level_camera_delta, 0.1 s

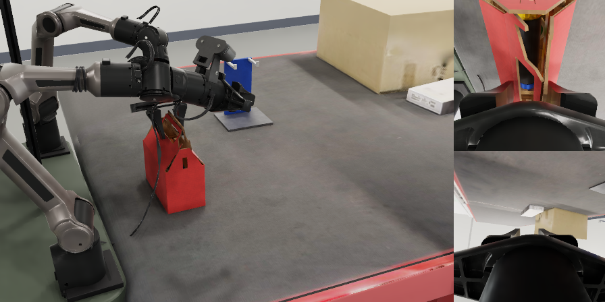R 30 387 954, 67 45 59, -69 10 72, 26. L -132 532 1103, 19 89 -41, 91 -1 40, 38. Camera 692, 0 47 88, 100 0 0

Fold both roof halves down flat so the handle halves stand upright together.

R500500500500500500501 L499519502503501502485
